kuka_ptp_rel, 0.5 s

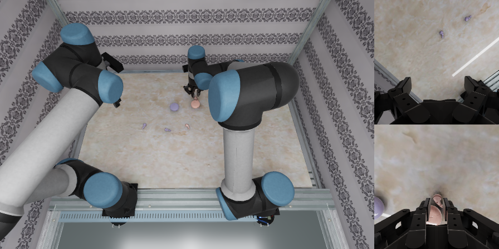R joints -167 -62 102 -129 -90 -5, 547 -37 48, -1 -1 -100, 32 -95 0, 22. L joints -204 -116 116 -88 -89 17, 328 311 306, -2 2 -100, -66 -75 0, 85. Camera -155 -2 951, 49 1 -87, 0 -100 -2

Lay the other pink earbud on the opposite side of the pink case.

R: PTP_REL {A1 4.93, A2 -8.58, A3 11.26, A4 -2.99, A5 0.12, A6 3.37}
R: GRIP(26.7)
